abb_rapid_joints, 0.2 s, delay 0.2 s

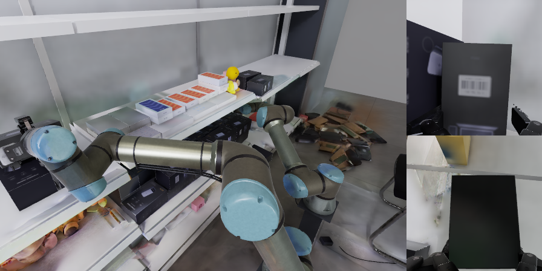R joints 53 -23 40 -96 -80 47, 756 -577 -145, -4 25 -97, 99 10 -2, 72. L joints 123 -63 62 -155 -120 102, 702 683 464, 94 1 -35, 35 2 94, 87. Camera -66 779 830, 55 -65 -52, -76 -65 0
T_ROB_R: MoveAbsJ [53.0,-23.3,40.0,-96.2,-80.4,47.0], vmax, fine, tool0;
T_ROB_R: g_MoveTo 72.3;
T_ROB_L: MoveAbsJ [123.1,-63.1,61.9,-155.0,-120.3,102.4], vmax, fine, tool0;
T_ROB_L: g_MoveTo 87.1;

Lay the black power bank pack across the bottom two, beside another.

T_ROB_R: g_MoveTo 31.8;
T_ROB_L: MoveAbsJ [124.4,-66.7,65.2,-150.3,-120.6,105.4], vmax, fine, tool0;
T_ROB_L: g_MoveTo 87.6;
